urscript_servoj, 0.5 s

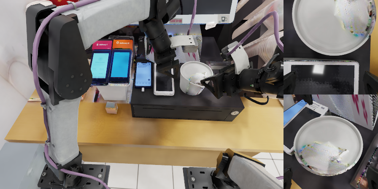R joints -23 55 43 -41 -45 -42, 266 -214 212, 67 48 -57, 57 -82 -1, 82. L joints -37 115 111 -69 22 49, 323 -89 204, 0 -46 -89, -100 -1 0, 83. Camera -83 -1 561, 62 4 -79, 3 -100 -2
servoj([-0.4002, 0.9684, 0.7542, -0.7130, -0.7797, -0.7315]) # right
rq_move(22) # right
servoj([-0.6421, 2.0155, 1.9418, -1.1972, 0.3753, 0.8554]) # left
rq_move(20) # left

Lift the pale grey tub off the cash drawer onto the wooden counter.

servoj([-0.4068, 0.9646, 0.7525, -0.7123, -0.8096, -0.7521]) # right
servoj([-0.6506, 2.0322, 1.9643, -1.1927, 0.4131, 0.8754]) # left
rq_move(22) # left
